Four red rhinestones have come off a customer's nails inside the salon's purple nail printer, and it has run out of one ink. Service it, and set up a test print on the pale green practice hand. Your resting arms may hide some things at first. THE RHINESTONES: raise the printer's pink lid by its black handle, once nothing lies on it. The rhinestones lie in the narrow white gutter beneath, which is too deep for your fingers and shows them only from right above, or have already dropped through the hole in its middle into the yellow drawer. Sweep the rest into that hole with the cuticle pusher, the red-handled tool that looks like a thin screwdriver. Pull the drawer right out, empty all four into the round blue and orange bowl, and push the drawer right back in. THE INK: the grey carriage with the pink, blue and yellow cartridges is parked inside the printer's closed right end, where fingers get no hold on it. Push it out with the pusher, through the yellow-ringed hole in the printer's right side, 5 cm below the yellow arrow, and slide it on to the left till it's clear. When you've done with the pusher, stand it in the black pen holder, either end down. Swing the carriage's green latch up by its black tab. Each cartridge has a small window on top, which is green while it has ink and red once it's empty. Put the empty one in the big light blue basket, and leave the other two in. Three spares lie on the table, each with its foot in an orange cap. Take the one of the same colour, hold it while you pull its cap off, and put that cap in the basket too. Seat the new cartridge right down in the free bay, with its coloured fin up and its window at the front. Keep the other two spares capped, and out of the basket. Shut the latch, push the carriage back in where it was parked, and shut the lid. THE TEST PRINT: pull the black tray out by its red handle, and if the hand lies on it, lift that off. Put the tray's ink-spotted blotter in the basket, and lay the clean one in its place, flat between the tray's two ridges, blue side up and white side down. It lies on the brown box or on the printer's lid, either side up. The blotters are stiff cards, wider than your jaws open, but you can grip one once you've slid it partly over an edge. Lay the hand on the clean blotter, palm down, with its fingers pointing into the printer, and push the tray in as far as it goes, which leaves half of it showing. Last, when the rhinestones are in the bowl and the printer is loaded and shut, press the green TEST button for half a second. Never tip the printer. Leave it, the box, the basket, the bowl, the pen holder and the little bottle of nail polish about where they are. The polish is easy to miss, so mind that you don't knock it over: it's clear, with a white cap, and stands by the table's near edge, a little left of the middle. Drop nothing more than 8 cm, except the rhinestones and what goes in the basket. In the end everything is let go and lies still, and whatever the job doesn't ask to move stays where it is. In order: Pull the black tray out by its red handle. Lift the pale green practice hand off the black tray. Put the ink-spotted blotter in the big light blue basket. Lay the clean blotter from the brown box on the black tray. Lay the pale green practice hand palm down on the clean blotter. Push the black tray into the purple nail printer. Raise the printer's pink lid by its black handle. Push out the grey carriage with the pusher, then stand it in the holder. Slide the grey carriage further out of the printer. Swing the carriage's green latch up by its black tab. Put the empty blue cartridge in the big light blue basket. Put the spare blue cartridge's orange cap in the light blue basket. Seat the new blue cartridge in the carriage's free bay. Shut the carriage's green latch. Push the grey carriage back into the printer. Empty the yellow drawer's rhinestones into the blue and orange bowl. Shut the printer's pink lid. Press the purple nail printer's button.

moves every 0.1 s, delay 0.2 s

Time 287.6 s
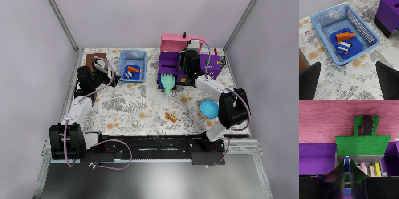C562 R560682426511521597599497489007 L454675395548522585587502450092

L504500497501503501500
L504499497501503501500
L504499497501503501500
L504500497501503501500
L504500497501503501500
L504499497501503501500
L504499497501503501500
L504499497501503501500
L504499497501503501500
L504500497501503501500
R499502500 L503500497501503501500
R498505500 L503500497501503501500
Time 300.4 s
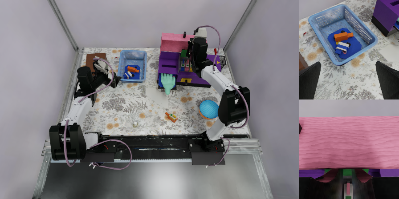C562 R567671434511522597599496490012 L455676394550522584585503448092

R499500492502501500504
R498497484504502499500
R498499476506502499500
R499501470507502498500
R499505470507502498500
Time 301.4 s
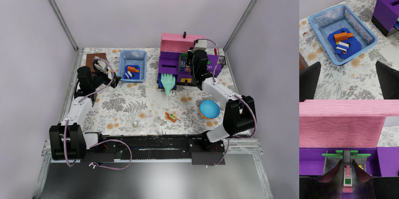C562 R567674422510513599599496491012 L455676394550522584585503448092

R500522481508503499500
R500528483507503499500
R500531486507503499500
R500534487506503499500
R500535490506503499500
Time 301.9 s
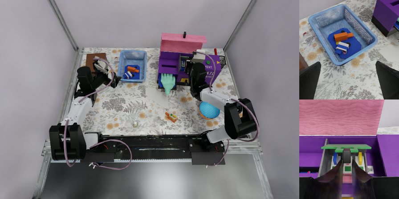C562 R566681416510503599599496490012 L455676394550522584585503448092

R500539491504502498500
R501542492502502498500
R501546494500502497500
R501547495497502497500
R501549496494501497500
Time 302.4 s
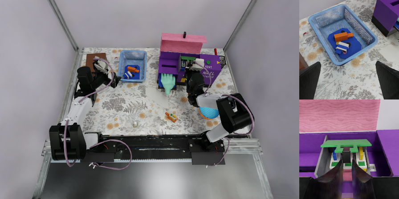C562 R566685414511489599599499489012 L455676394550522584585503448092

R501548496491501496500
R501548497489501496500
R501546497487501495500
R502546497486501495500
R500536499486500496500
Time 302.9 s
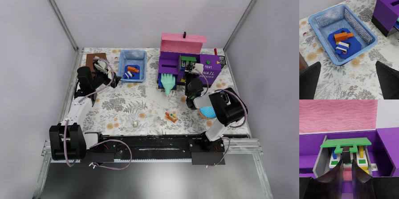C562 R566687414513481597599502487012 L455676394550522584585503448092

R499527501486499496500
R498527501486499496500
R498527501487499497500
R498528501489498497500
R498527501490498497500
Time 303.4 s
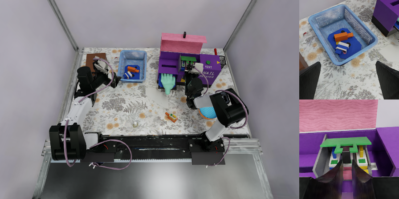C562 R566687414513483598599501487012 L455676394550522584585503448092

R498527501490499497500
R497527501490498497500
R497527501490498497500
R497527501490498497500
R497527501490498497500
R497527501490498497500
R498527501490499497500
R497527501490499497500
R498527501490499497500
R500500500500500500500
hold
hold
hold
hold
R500500500
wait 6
R500500500500500500514
R500500500500500500509
R500500500500500500507
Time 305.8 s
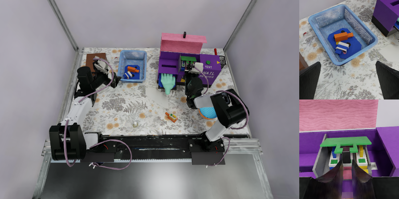C562 R566687414513484598599501487012 L455676394550522584585503448092

R500496500
R500494500503500501500
R500493500503500501500
R500492500504500501500
R499492488501500501500
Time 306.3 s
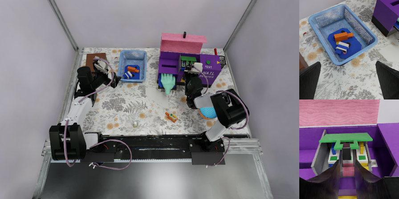C562 R566689414512487598599499488021 L455676394550522584585503448092

R498492477499500500500
R498486470493499500500
R498484468488500499500
R500478481480500500500
R501477494473501499500
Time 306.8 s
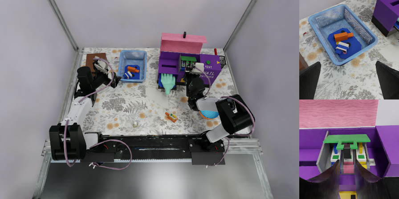C562 R566684409510488599599500490021 L455676394550522584585503448092

R502481510469502499500
R503493515466501499500
R505520517468501497500
R503537516473500497500
R501542513479499497500
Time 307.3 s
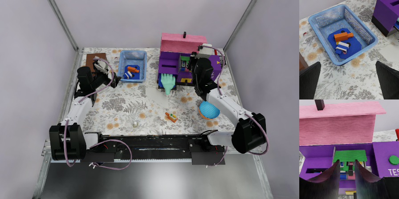C562 R566663410510507599599501489021 L455676394550522584585503448092

R500531508487499498500
R499512510494500500500
R498500512
R499497515500500501500
R500500516
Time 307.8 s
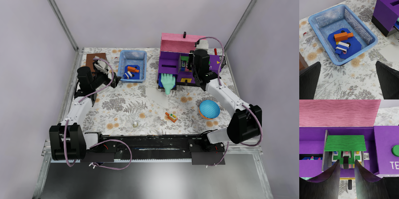C562 R567674412510530595599496491021 L455676394550522584585503448092

R500501516499501500500
R499501516
R499500513
R500499510
R500499507
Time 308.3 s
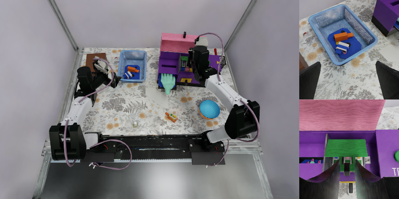C562 R566675416510533594600496491021 L455676394550522584585503448092

R500498507
R499497507
R499497507
R499497507
R499497507
R499497507
R499497507
R499496506
R500493505503500501500
